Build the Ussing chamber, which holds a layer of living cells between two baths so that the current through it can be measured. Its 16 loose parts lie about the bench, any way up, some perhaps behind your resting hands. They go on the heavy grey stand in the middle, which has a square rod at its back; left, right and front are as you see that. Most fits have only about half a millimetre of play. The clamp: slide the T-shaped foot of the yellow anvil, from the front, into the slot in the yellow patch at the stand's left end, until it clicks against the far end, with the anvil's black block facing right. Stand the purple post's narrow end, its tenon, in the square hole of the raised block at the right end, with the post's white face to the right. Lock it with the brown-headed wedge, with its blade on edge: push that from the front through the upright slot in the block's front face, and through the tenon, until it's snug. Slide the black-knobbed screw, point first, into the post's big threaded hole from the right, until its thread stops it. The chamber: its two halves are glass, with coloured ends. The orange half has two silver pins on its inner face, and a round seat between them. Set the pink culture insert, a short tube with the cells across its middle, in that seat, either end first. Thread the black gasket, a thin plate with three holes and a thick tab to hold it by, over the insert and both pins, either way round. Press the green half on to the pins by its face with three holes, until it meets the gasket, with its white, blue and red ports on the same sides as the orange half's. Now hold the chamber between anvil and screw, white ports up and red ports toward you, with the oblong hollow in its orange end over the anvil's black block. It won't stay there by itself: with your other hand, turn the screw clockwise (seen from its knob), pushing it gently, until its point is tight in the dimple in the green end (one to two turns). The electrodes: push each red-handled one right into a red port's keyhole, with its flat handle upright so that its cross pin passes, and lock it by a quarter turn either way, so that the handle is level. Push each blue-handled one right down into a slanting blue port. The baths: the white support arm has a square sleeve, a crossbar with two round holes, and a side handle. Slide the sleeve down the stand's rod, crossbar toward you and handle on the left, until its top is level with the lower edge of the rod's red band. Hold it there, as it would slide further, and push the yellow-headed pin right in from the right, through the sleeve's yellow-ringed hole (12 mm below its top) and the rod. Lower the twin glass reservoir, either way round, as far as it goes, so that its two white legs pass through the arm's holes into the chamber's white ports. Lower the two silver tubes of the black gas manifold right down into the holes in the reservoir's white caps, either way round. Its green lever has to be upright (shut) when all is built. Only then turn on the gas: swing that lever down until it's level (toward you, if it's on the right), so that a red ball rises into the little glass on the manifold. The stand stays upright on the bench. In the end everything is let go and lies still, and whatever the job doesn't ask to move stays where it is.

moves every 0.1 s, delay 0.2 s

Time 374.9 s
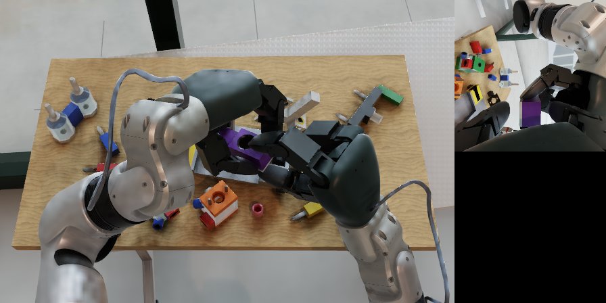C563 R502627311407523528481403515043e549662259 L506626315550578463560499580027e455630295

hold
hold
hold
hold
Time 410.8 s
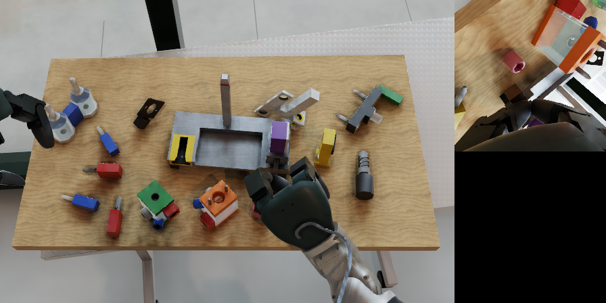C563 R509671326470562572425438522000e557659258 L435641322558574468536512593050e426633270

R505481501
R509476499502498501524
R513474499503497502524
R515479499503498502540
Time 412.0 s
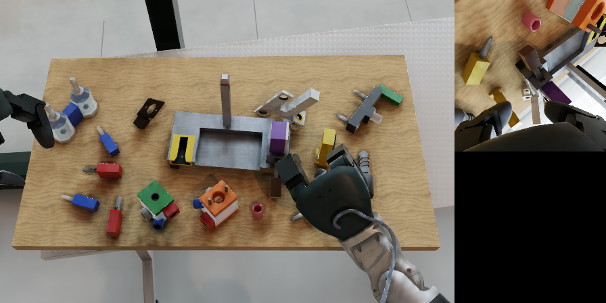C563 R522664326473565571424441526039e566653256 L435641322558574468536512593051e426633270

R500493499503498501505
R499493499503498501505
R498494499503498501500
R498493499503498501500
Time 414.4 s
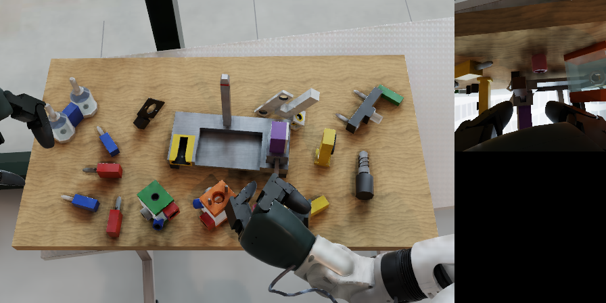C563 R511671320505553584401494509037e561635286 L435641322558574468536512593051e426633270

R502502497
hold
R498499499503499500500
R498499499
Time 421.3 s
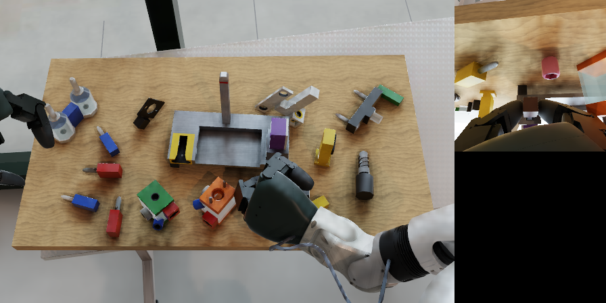C563 R513673326506571571401497512014e559627290 L435641322558574468536512593051e426633270

hold
R499500499500500500521
R499500499500500500521
R499496496500500499514
R501501488496499496511
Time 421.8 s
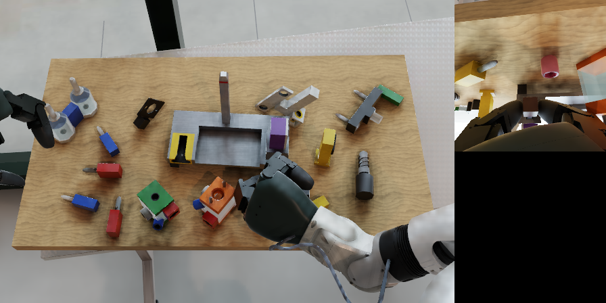C563 R512669328505567574401493513020e559626290 L435641322558574468536512593051e426633270

R501497483496499500508
R501495480495500504507
R500499478496502516475
R500505478496504525474
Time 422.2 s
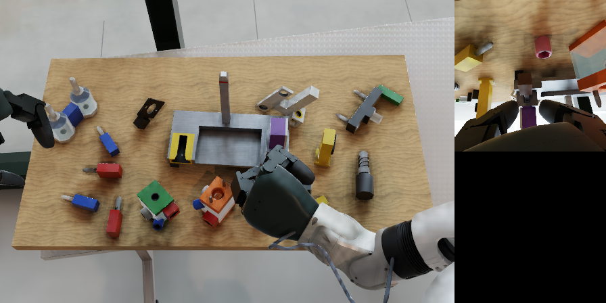C563 R512666325503568573401490513024e560626289 L435641322558574468536512593051e426633270

R500510481497505532484
R499510485499505534500
R501515493497506529500
R502517500497505524500
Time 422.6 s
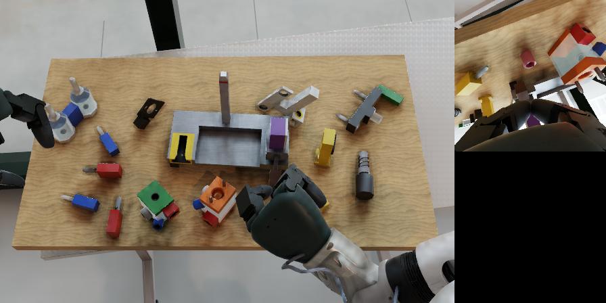C563 R510668318479565573414452518000e562637283 L435641322558574468536512593051e426633270

R501516504497503514500
R500516504496500506500
R499512501495499501500
R499512496494499499500
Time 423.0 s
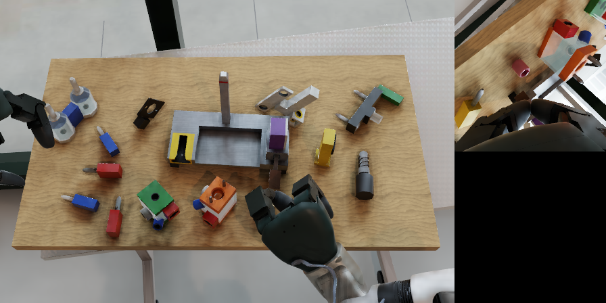C563 R510670321471559575425437520000e563644278 L435641322558574468536512593051e426633270

R498512493494499499500
R498511492494498499500
R498511492494498499500
R498511492494498500500
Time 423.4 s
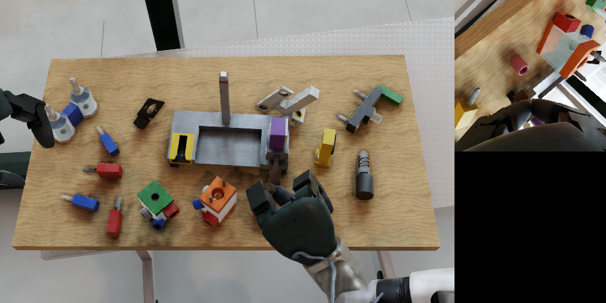C563 R510670321471560575425438521000e562645277 L435641322558574468536512593051e426633270

R498510493495499500500
R499506496497499500500
R499502498
R500502499
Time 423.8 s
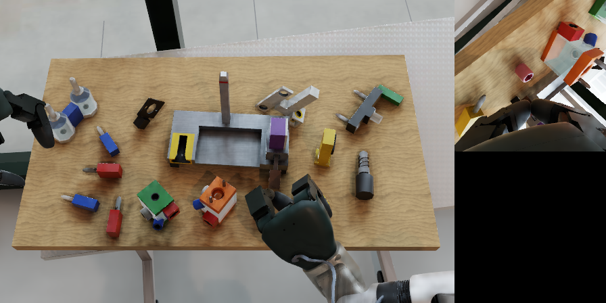C563 R510673320471562573425438522000e563645277 L435641322558574468536512593051e426633270

hold
hold
hold
hold
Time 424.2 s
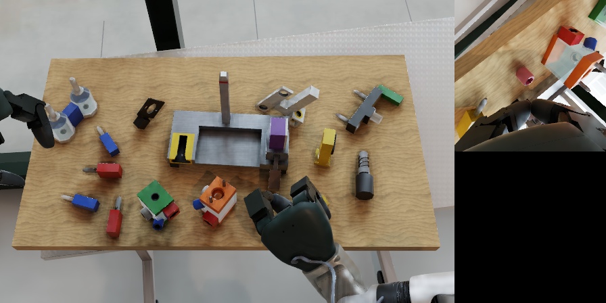C563 R510673319470563572424439522000e562645277 L435641322558574468536512593051e426633270

R500503503
R499507505500501500500
R499506506
R499503507
R500500506
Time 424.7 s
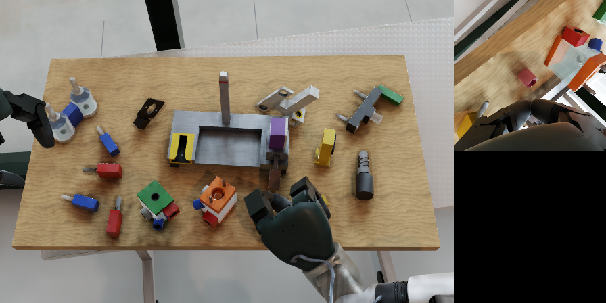C563 R510675320471563572424439523000e562646277 L435641322558574468536512593051e426633270

R499499506
R499497504
R500495502
R500494501
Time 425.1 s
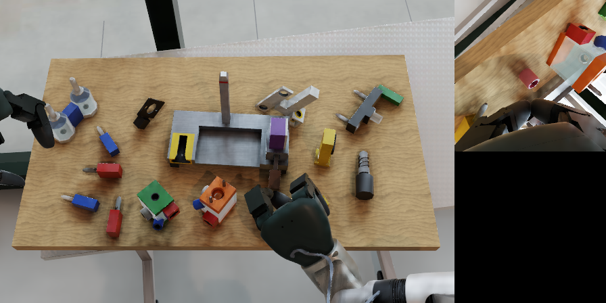C563 R510676322471564572424439524000e562646277 L435641322558574468536512593051e426633270

R500493501
R500492501
R500492501
R499492500
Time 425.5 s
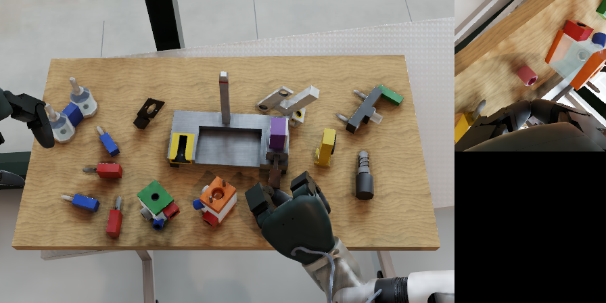C563 R510674322471564571425439524000e562645277 L435641322558574468536512593051e426633270

R499493500
R498494500
R498495500
R498496500
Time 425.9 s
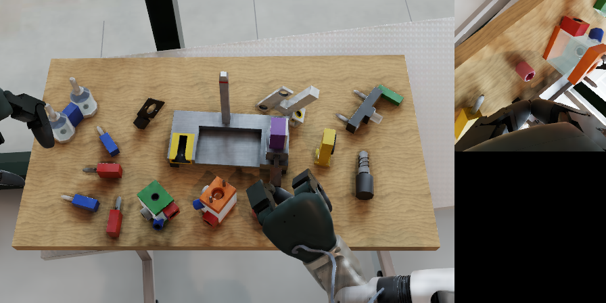C563 R510673322472565571425439525000e563645277 L435641322558574468536512593051e426633270

R498496500
R498495500
R498496500
R499498500
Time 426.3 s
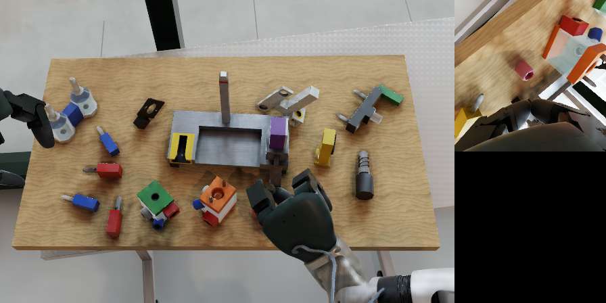C563 R510673322471564572425439524000e563644278 L435641322558574468536512593051e426633270

hold
hold
R500502500
R499504499499500501500
R499505500
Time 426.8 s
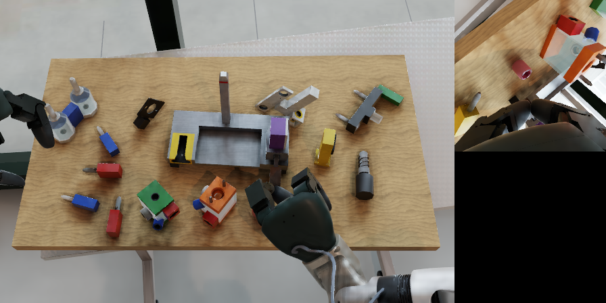C563 R510672322471563572425439523000e562644278 L435641322558574468536512593051e426633270

R499504501
R501502503
R502501503
R502501504
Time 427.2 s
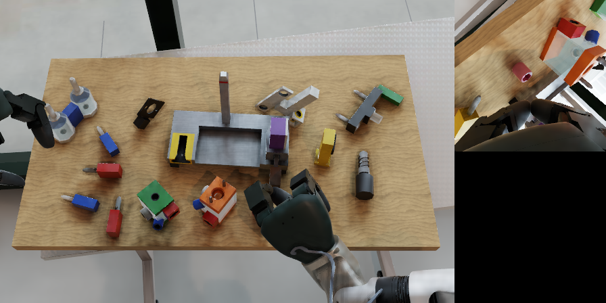C563 R509673322470562572425438522000e562645277 L435641322558574468536512593051e426633270

R503500504
R503500505
R503500505
R503501504
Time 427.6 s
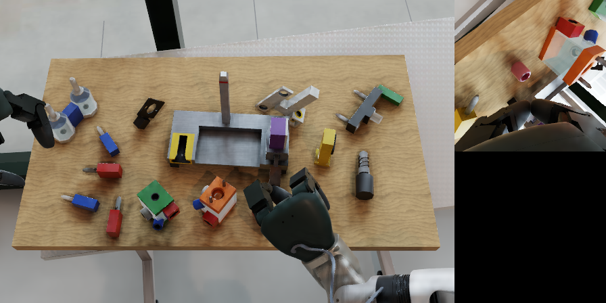C563 R509672323469562572425438522000e562645277 L435641322558574468536512593051e426633270

R503502503
R503502503
R503502503
R502502503
R502501502
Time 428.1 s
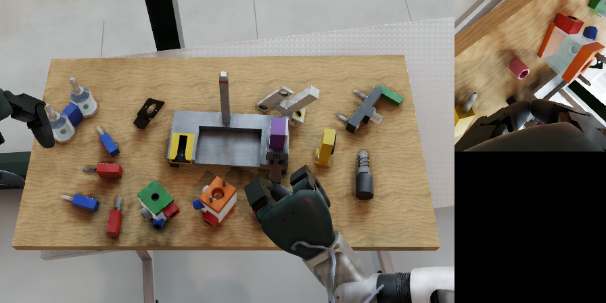C563 R510672323470563572425438522000e562644278 L435641322558574468536512593051e426633270

hold
hold
hold
hold
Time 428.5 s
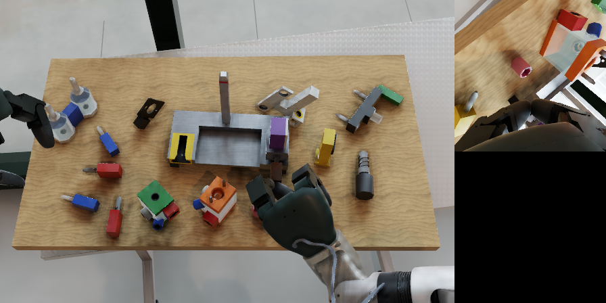C563 R510673324470563571425438524000e563644278 L435641322558574468536512593051e426633270

R500500502
R499499503
R500499505
R500500506
R500500506
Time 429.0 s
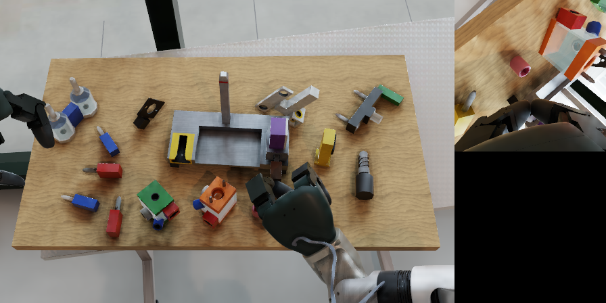C563 R510672325470563571425438524000e562644278 L435641322558574468536512593051e426633270

R500500506
R500500505
R500500505
R501500505
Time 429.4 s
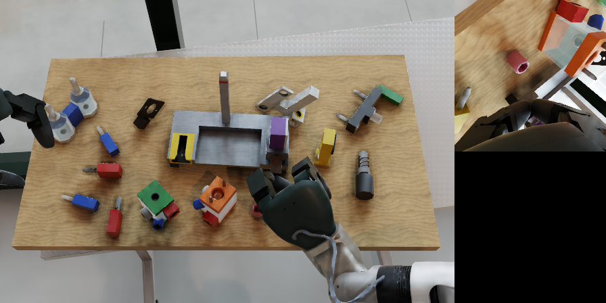C563 R510672326470564571425438523000e562644278 L435641322558574468536512593051e426633270

R501499504
R501499504
R501499503
R501499503
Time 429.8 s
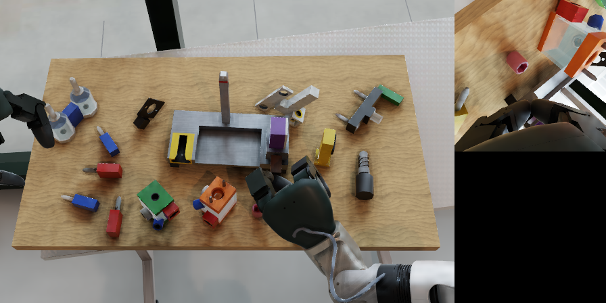C563 R510672326469564571425438523000e562644278 L435641322558574468536512593051e426633270

R501499503
R501499503
R501499503
R501499503
R501499503
R501499503
R501499503
R501499503
R502499504
R502499506
R502499506
R502499505
R502499504
R502499504
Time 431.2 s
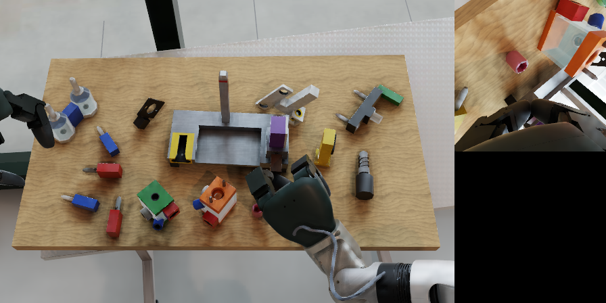C563 R510673327469564571425438523000e562644279 L435641322558574468536512593051e426633270

R502499504
R502499504
R502499504
R502499504
R502499504
R502499504
R502499504
R502499504
R502499504
R502498499
R501497494501501500500
R502489490498500499540
R501483487496498498540
R504474492487496497534
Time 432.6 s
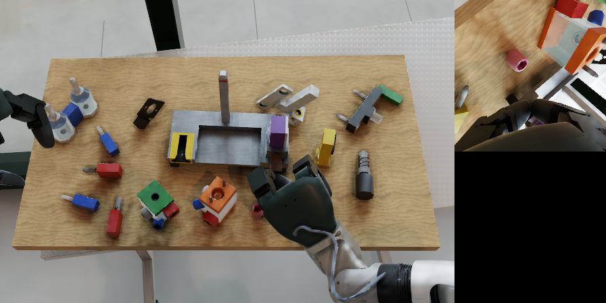C563 R511671326471566569425439527010e565640279 L435641322558574468536512593051e426633270

R507469497480495496522
R514469507471495495515
R516473513466495495510
R521478520464496495508
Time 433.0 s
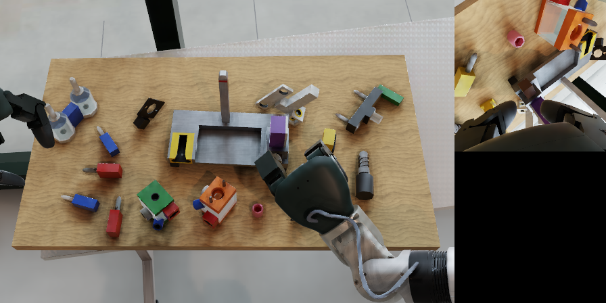C563 R516661326474579556421450535030e570629279 L435641322558574468536512593051e426633270

R525483525464497496507
R527490528464498496506
R528494529465499497505
R523503524469498497505
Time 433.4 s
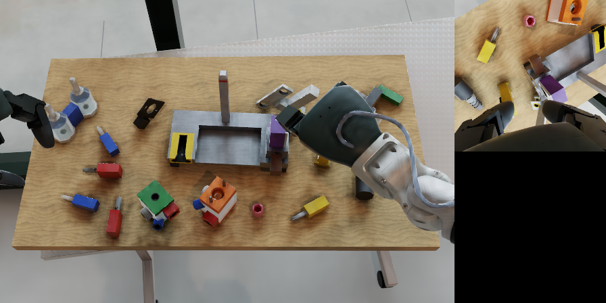C563 R525655333481597517416475548033e571616281 L435641322558574468536512593051e426633270

R521509519473499498505
R516515511480500498505
R512518506486501498505
R507513503493502500505
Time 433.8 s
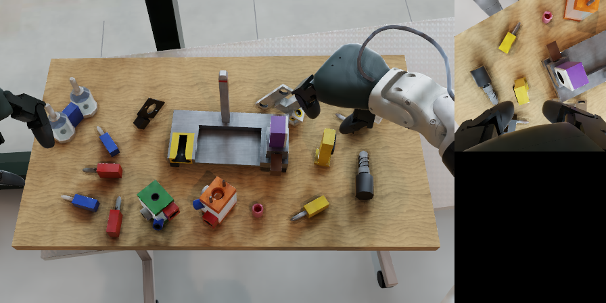C563 R531658339486597481413497550033e563616288 L435641322558574468536512593051e426633270

R505510501497502500505
R503503501500502501505
R500500502500501501505
R500499502501501500505
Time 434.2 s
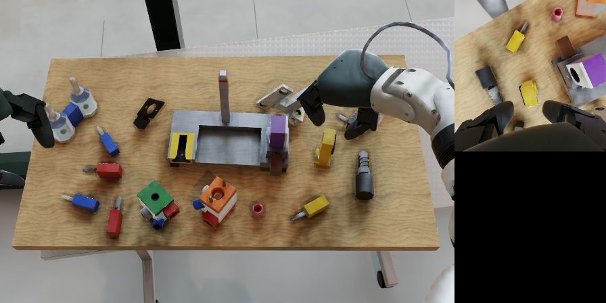C563 R532663338487596475414501550034e559619291 L435641322558574468536512593051e426633270

R502498502501501500505
R502498502
R502499502
R502499502
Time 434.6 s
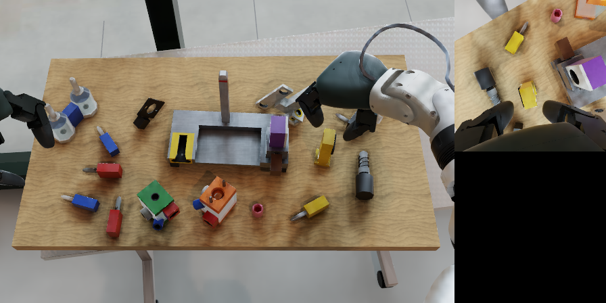C563 R532663339487596475414501550034e559619291 L435641322558574468536512593051e426633270

hold
hold
hold
hold
